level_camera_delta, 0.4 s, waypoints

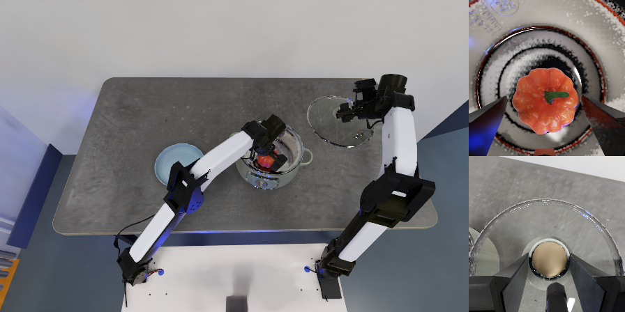R 393 643 559, -17 78 60, 96 1 26, 46. L 136 785 468, 27 92 26, 68 1 -73, 88. Camera 876, 2 86 51, 100 -2 0

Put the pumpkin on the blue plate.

R500500500500500500454 L502502503500500500500
